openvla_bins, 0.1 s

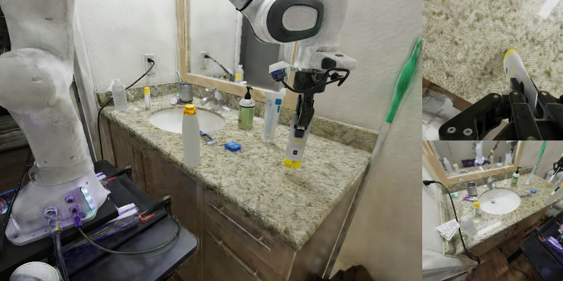R 241 -24 602, -3 90 44, 27 -41 87, 13. Camera 379, 2 -90 -44

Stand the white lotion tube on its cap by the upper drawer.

128 131 130 128 128 128 0
